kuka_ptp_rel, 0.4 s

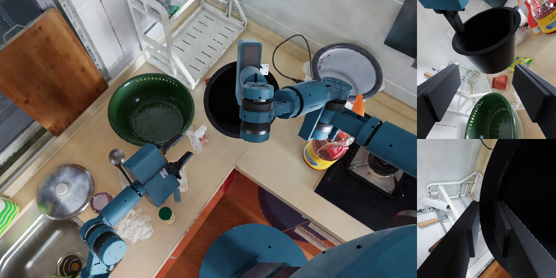R joints 164 -101 27 85 16 -132 1, 566 -221 402, 58 -42 -70, -57 40 -72, 16. L joints -107 -79 133 -116 -55 46 79, 482 35 327, 26 -95 -18, -64 -3 -77, 56. Camera 207 139 1074, 32 -22 -92, -56 -83 0

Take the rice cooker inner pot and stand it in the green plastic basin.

R: GRIP(0.0)
L: PTP_REL {A1 -3.85, A2 -13.37, A3 11.80, A4 2.29, A5 19.47, A6 14.95, A7 -4.68}
L: GRIP(56.3)
